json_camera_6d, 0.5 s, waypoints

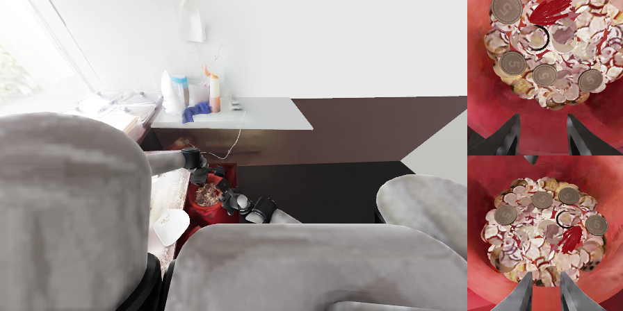R -53 194 630, -65 11 76, 57 -59 57, 20. L -152 133 666, -4 71 70, 1 70 -71, 34. Base. Camera 513, 0 -70 -71
{"right": {"position": [-0.053, 0.194, 0.630], "rotation": [-0.509, -0.797, -0.324, 0.569, -0.594, 0.568], "gripper": 0.020}, "left": {"position": [-0.152, 0.133, 0.666], "rotation": [0.999, 0.022, 0.032, 0.007, 0.700, -0.714], "gripper": 0.034}, "base": [0.000, 0.000, 0.000]}

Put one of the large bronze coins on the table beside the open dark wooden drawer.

{"right": {"position": [-0.049, 0.202, 0.634], "rotation": [-0.524, -0.796, -0.302, 0.569, -0.591, 0.572], "gripper": 0.020}, "left": {"position": [-0.153, 0.163, 0.690], "rotation": [0.999, 0.026, 0.029, 0.003, 0.691, -0.722], "gripper": 0.034}, "base": [0.000, 0.000, 0.000]}
